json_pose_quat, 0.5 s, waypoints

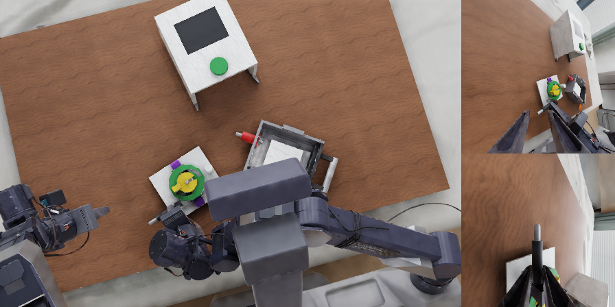R 233 142 82, 67 19 -72, 69 21 69, 12. L 265 274 189, 18 -60 -78, -2 -80 60, 26. Camera 136 39 1342, 15 -4 -99, -28 -96 0
{"right": {"position": [0.233, 0.142, 0.082], "rotation": [0.229, 0.555, 0.743, 0.297], "gripper": 0.012}, "left": {"position": [0.265, 0.274, 0.189], "rotation": [0.319, 0.943, 0.018, 0.090], "gripper": 0.026}}

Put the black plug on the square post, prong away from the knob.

{"right": {"position": [0.233, 0.142, 0.074], "rotation": [0.227, 0.555, 0.743, 0.298], "gripper": 0.000}, "left": {"rotation": [0.319, 0.943, 0.017, 0.089]}}
